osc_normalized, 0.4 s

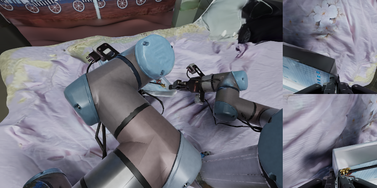R 463 -191 113, 40 62 -68, 10 71 70, 5. L 444 98 331, 42 40 -82, -17 92 36, 4. Camera 162 36 785, 40 -9 -91, -21 -98 0

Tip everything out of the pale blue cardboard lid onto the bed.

[-0.108, -0.006, 0.049, -0.075, 0.042, 0.022, 1.00, -0.104, 0.051, -0.043, -0.076, 0.045, 0.021, 1.00]
